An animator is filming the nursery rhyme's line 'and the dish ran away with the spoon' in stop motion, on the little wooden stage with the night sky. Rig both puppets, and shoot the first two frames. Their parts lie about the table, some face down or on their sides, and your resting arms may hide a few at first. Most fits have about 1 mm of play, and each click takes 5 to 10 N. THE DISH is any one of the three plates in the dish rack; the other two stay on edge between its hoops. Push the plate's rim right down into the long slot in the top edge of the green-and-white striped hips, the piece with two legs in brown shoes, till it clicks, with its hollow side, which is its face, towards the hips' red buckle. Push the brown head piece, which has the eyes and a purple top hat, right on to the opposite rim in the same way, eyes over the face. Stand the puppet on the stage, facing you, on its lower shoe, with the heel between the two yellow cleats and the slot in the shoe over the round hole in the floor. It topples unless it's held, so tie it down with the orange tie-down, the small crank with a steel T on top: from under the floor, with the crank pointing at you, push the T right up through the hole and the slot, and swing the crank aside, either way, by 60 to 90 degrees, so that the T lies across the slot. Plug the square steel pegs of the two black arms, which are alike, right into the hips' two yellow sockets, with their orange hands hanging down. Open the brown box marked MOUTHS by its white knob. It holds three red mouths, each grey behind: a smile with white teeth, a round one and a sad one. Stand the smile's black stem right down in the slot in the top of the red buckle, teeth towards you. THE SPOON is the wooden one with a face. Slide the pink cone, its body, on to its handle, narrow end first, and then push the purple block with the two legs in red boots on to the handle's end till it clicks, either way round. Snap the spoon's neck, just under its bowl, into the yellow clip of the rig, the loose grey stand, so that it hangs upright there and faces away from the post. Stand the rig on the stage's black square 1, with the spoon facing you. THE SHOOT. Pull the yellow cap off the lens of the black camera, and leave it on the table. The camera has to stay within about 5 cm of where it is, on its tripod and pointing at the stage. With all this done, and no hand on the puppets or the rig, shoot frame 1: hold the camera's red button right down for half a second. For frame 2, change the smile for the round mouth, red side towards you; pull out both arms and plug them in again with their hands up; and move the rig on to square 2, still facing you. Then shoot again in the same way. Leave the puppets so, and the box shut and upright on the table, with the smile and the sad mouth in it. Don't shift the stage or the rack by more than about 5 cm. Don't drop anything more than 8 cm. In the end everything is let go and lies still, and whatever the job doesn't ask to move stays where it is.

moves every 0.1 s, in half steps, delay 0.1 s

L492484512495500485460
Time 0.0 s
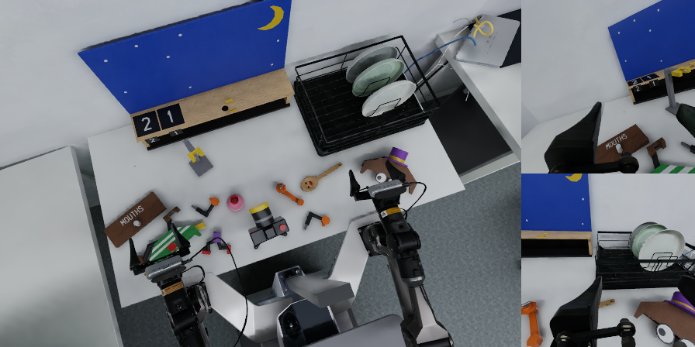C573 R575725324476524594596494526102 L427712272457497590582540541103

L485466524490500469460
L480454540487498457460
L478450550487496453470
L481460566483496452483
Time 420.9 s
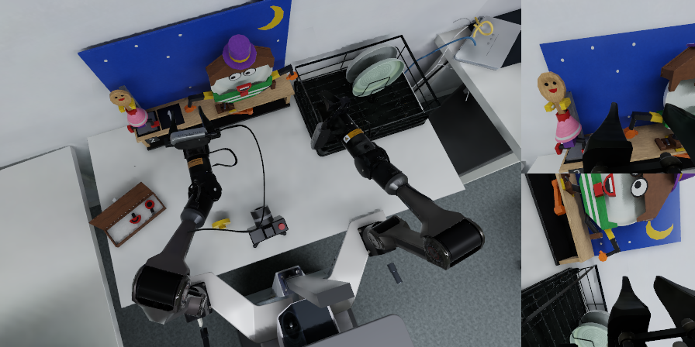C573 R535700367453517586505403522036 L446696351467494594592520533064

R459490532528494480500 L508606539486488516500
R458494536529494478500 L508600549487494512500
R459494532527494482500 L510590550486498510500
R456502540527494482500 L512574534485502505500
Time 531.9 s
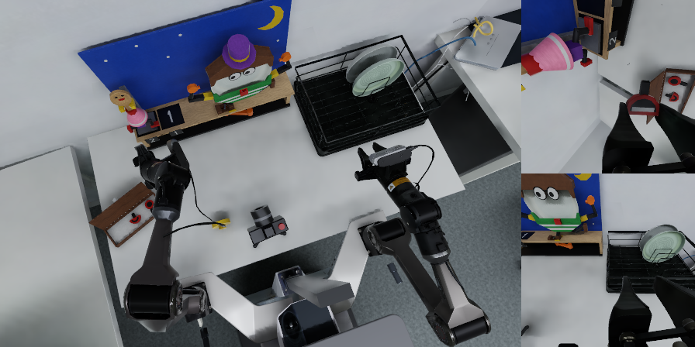C573 R567703330470547583594498535035 L413716316440573531535560428043

L501506503
L503504503
L503504503
L503504503
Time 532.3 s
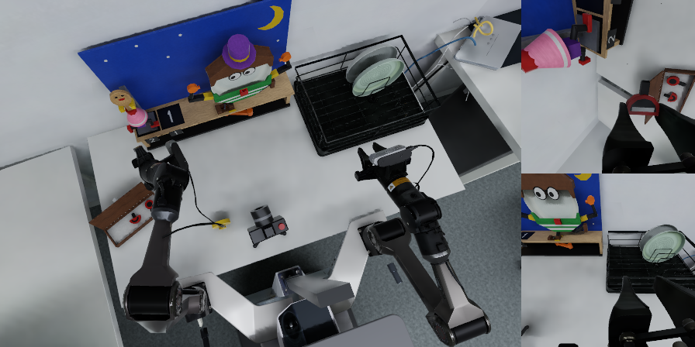C573 R567703330470547583594498535035 L413717316440574532536560428043

L503504503
hold
hold
hold
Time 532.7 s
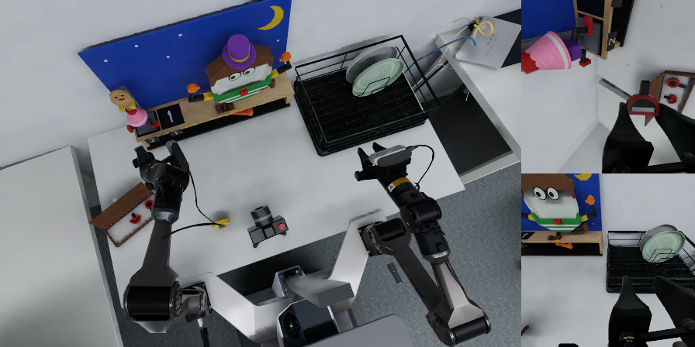C573 R567703330470547583594498535035 L413717316441574533536560429043

hold
hold
L486512478503486492490
L473526457504474482490
L465538443506464477490
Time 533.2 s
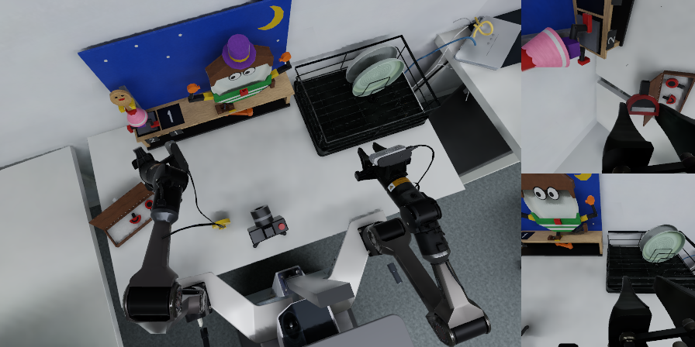C573 R567703330470547583594498535035 L412719313442576530542560432043

L466542439507460473490
L472542441507460473490
L476540443507458473490
L479540446509460474490
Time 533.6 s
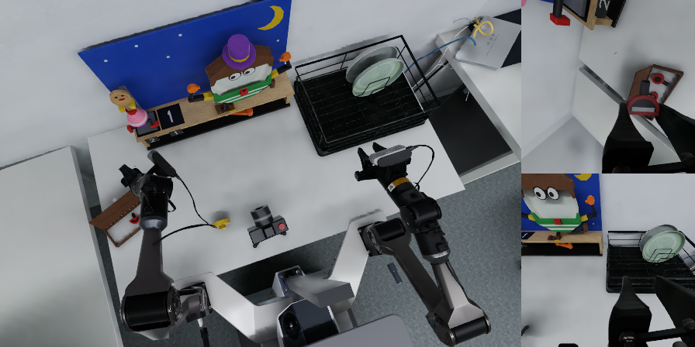C573 R567703330470547583594498535035 L406725303448583520565554446043

L481538447509458474490
L482538449510458476490
L486538450510458476490
L487538453510458476490
